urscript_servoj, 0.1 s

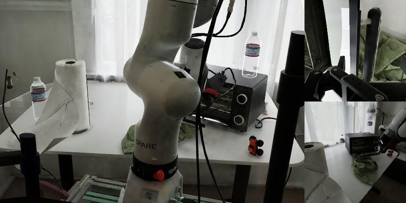R joints -47 9 39 -165 -12 200 -72, 457 -1 137, 48 11 -87, -86 27 -43, 87. Camera -761 -198 679, 89 25 -38, 27 -96 0
servoj([-0.8170, 0.1504, 0.6730, -2.8797, -0.2163, 3.4968, -1.2604])
rq_move(1)

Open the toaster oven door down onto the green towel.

halt
